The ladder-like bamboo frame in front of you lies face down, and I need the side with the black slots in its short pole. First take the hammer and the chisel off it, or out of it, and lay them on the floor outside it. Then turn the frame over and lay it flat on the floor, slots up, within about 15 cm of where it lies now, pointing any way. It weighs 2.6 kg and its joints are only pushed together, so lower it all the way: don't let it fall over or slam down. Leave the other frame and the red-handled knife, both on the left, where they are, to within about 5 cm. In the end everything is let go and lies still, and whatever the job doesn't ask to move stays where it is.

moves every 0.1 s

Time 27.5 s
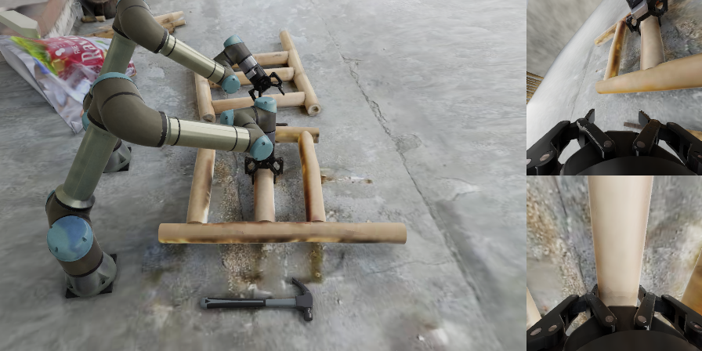C545 R502769505499596473600501500076 L517746604560565454422561485088

R502496500 L500502500
R502496500
R502496500
R502496500
R502496500
R502496500
R502496500
R502490501504500499490 L499497500496498500500
R502484501507500499490 L499493500492496500500
R503480502509500499490 L499490500490494500500
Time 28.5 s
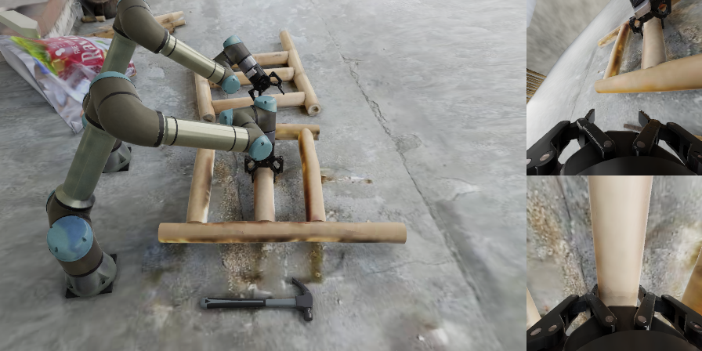C545 R502767505499598478600501500076 L517744604562563452423560479088

R503480501509500499490 L498491500490494500500
R503480501509500499490 L497491500490494501500
R503480501509500499490 L497491500489494501500
R504480502508500499490 L497490500489495501500
R503480502508500499490 L496490500489495500500
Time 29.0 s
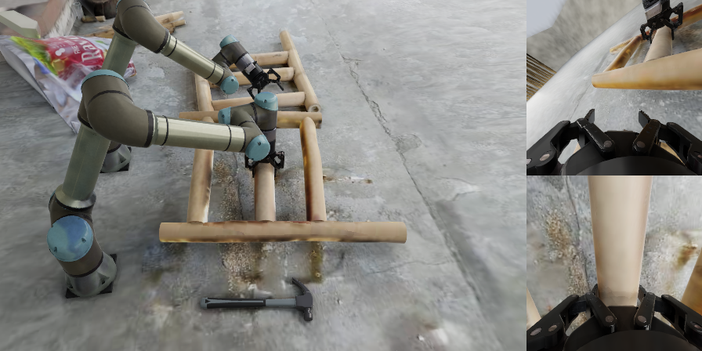C545 R503759506499600491600501500076 L516740604566555449425555462088

R503480501508499499490 L495491500490496500500
R503480502508499499490 L495491500490496501500
R503480502508499499490 L495491500490496501500
R503480503508500499490 L495491500490496501500
R503481502508499500490 L495491500491496501500
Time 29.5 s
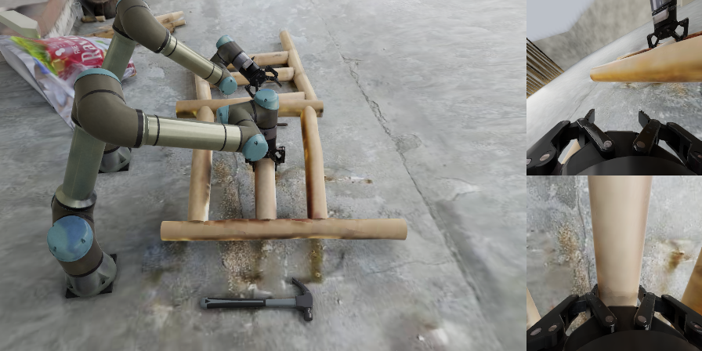C545 R503753507499600502600501501076 L514736604569548445427548451088

R504480503509499499490 L495491500491497501500
R503480503509498500490 L494491500491497501500
R503479503509498499490 L494491499491497501500
R503480503509498500490 L493492499491497501500
R503479503509498499490 L494492500491498501500
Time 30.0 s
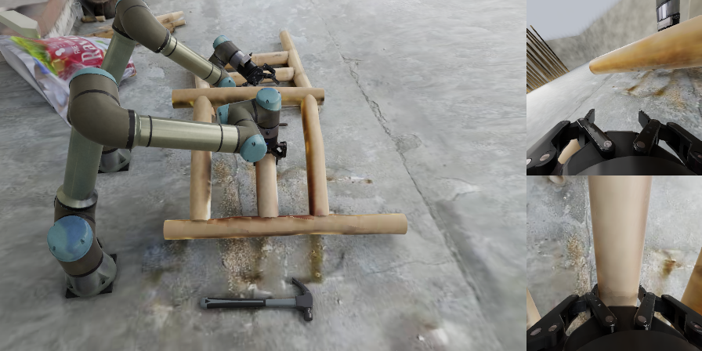C545 R504745508498599516600501504076 L511732604571540442430538440088

R502480504509498499490 L493492500491498501500
R501480504509498499490 L493492500491498502500
R502480504509498500490 L493492499491498502500
R502480504509498500490 L493493500491499501500
R502480504509497500490 L492493499492499501500
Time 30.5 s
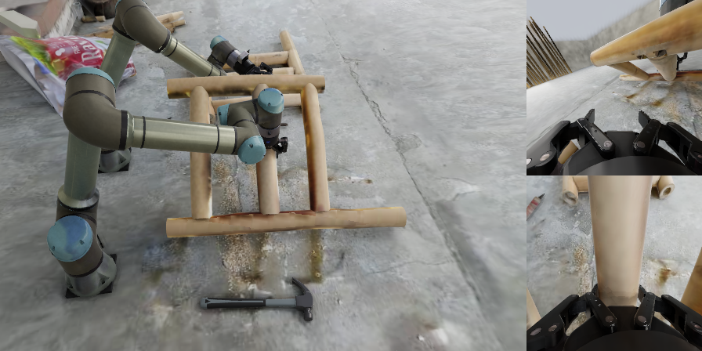C545 R504738510496596529600502508076 L509728603572533439430528434088

R503479504510497499490 L492493500492499501500
R502480504510497500490 L492493499492499502500
R503479505510497500490 L492491500492499501500
R502479505510497500490 L492493499493499502500
R503478505510497500490 L491493500493499502500
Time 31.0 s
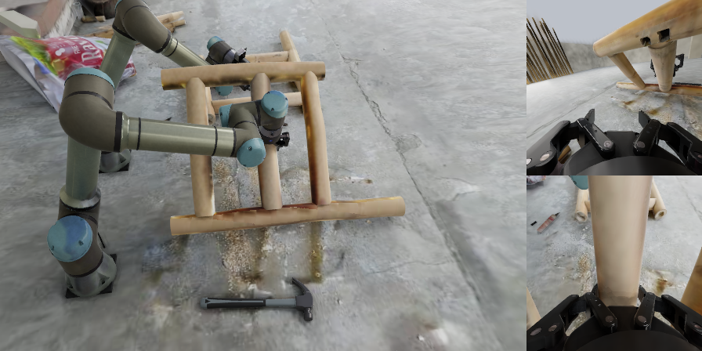C545 R504731511493590542599501513076 L505725603572528436431518430088

R502478505511497500490 L491493499493500502500
R502479505510497501490 L491491500492500501500
R503478505511496500490 L491493499493500502500
R503478505511496501490 L491494499493500502500
R502479506512496501490 L491494499493500502500
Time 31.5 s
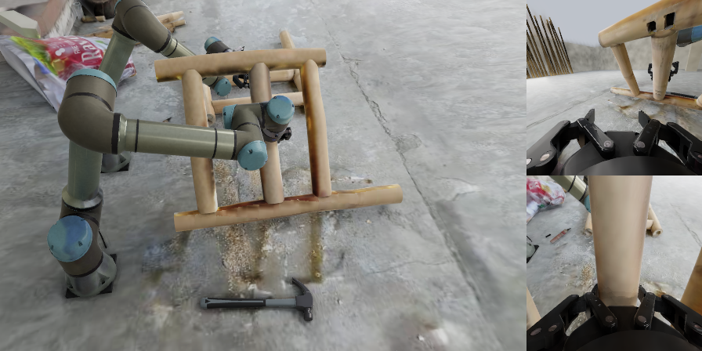C545 R505723513488582556598501518076 L502722603571523434431508428088

R502480506512497501490 L491492499493500501500
R502483505512497501490 L492495499494500502500
R503484504511497501490 L492495499495500502500
R503487504508497501490 L494496500496500501500
R502487504508498501490 L496496500
